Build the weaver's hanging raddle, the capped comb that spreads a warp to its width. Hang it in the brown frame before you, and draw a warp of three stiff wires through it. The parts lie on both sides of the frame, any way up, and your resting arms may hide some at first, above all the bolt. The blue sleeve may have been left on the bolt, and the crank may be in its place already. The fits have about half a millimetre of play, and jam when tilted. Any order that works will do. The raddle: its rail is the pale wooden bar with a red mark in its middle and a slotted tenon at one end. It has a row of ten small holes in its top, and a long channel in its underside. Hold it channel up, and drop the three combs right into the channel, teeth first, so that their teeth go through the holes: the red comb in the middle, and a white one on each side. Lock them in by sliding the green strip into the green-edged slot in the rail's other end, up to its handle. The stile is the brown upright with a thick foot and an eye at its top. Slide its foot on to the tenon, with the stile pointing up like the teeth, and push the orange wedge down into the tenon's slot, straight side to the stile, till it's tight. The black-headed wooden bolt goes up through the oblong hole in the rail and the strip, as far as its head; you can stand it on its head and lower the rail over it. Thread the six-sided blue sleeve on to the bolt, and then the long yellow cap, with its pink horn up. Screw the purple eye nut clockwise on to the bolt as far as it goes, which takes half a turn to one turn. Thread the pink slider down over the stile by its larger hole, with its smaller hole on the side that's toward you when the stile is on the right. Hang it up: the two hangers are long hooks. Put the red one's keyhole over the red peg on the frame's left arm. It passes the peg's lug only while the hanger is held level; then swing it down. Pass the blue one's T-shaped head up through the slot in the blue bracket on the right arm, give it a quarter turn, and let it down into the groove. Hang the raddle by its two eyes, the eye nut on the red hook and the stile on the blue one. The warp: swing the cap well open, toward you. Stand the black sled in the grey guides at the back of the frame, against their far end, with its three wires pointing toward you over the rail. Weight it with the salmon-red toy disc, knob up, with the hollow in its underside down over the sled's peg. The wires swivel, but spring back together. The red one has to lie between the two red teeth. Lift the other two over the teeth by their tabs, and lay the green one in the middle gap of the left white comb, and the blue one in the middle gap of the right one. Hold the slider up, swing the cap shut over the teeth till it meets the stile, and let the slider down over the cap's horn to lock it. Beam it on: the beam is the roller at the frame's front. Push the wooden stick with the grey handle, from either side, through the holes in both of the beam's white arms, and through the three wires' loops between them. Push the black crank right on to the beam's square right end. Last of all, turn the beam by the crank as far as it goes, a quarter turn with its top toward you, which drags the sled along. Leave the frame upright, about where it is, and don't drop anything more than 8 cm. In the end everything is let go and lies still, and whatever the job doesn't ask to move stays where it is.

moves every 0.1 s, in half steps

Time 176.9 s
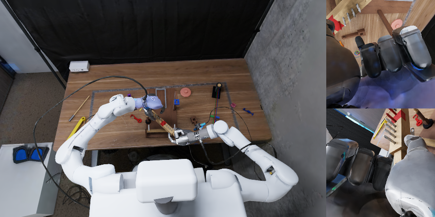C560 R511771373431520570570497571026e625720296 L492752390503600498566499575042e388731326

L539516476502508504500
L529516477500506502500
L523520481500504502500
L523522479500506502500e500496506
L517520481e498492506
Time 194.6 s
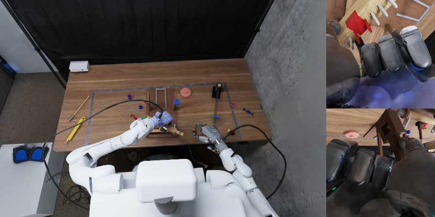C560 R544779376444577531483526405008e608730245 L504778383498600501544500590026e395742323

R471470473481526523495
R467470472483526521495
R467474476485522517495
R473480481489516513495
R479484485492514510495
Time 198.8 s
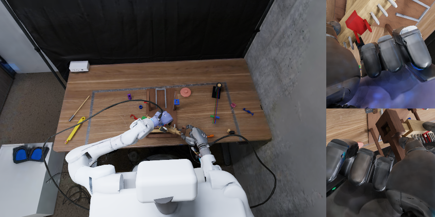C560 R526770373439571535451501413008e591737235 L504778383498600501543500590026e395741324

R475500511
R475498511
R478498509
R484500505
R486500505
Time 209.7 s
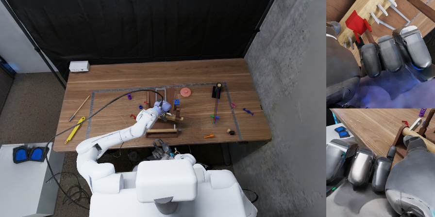C560 R486802369432489573546416530022e591758267 L503778402498600498519502598026e405742334

L495530518500496502490
L495526514500496502490
L500520510502496500490
L500516508
L500516504500498500490e498492508
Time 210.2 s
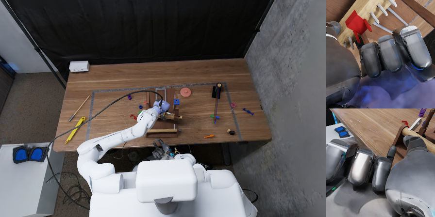C560 R486802369432489573546416530022e591758267 L502783406497600499515501599026e406743334

L500514506e498490508
L498514508502498502490
L496514508
L500510502
L502506498
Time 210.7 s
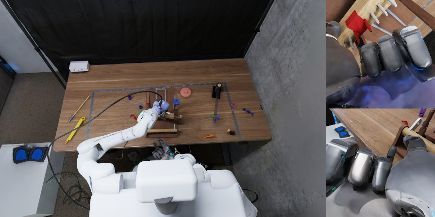C560 R486802369432489573546416530022e591758267 L502785408497600500514500599026e406742335

L502504496
L502504496
L502502496
L502502496
L502504496
L502504494
L502504496
L502502496
L502502496
L502504496
L502504496
L502508494
L504514494498500502490
L502518492
L502512494
L502506496
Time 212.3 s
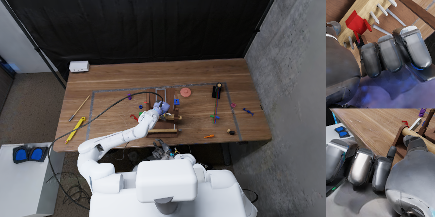C560 R486802369432489573546416530022e591758267 L502787407496600499514501599025e406743334

hold
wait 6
L500506502
L498512502
L498516504498496500490
L498516506498494500490
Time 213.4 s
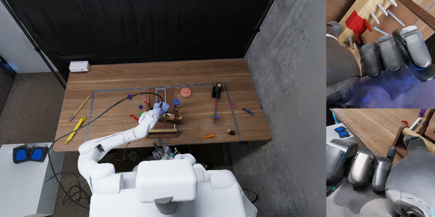C560 R486802369432489573546416530022e591758267 L502790408496600499512501599025e407744334

L500512510498490500490
L500512510498488500490
L502512510500488500490
L500512510500490502490
L500514508498490502490e515498513
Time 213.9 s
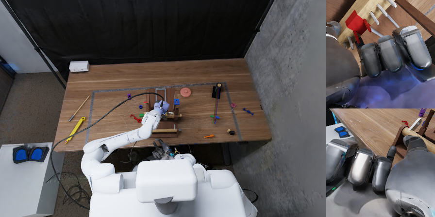C560 R486802369432489573546416530022e591758267 L503791411497600499503501600025e411746335

L498516510498488500490
L498520508498490502490
L498526502498494502490
L496530500
L496532498
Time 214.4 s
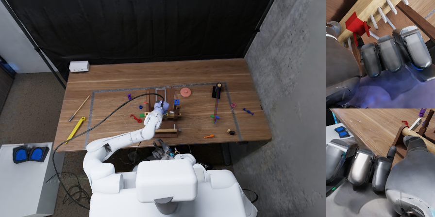C560 R486802369432489573546416530022e591758267 L502795414497600499496500600025e415747336

L498532494
L498530494
L498528494
L498518494
L498518492
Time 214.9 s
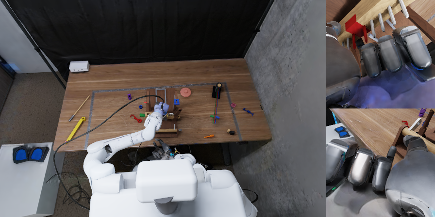C560 R486802369432489573546416530022e591758267 L502800414497600499496500600025e415748334

L498520494
L498524494
L498522492
L500514492
L500512492
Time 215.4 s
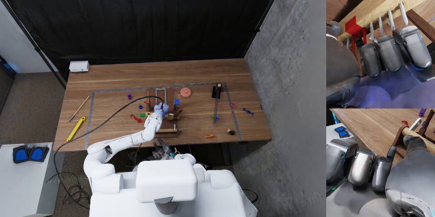C560 R486802369432489573546416530022e591758267 L502802414497600500496500600025e415749334

L500510492
L500510492
L500510492
L500510490
L500510490
L498508492
L498508492
L500508492
L500508492
L498508492
L498508492
L500508492
L498508492
L498508492
L500508492
L500512496498498500490
L500516498498496500490
L498520498
L496524494496498502490
L496528490494498502490
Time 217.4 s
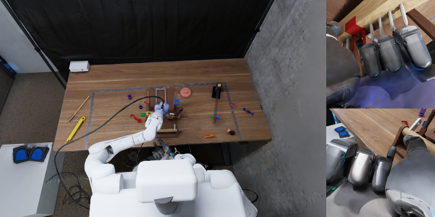C560 R486802369432489573546416530022e591758267 L503802416497600501494498600025e417749334

L495534486494498502490
L493540484492498502490
L491548480492500504490
L489554477490500504490
L487558473488498503490
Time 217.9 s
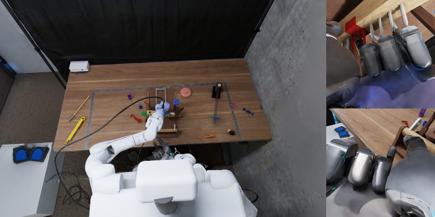C560 R486802369432489573546416530022e591758267 L505802418498600505495495600025e418750334

L485560469486498503490
L484566467486498505490
L482572465484498505490
L480574465484498505490
L480574463484498505490
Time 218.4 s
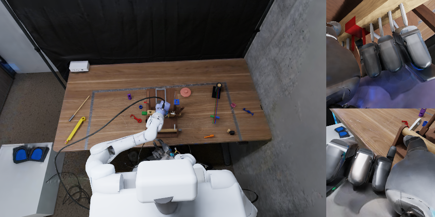C560 R486802369432489573546416530022e591758267 L505802419499600506495494600025e418750333

L480574463484498505490
L480572461484498505490
L480572461484498505490
L480572461484498505490
L480572461482498505490
L480574461482498505490
L480572461484498505490
L480572461484498505490
L480572461482498505490
L480572461482498505490
L480572461482498505490
L480572459482498505490
L500500500500500500490
hold
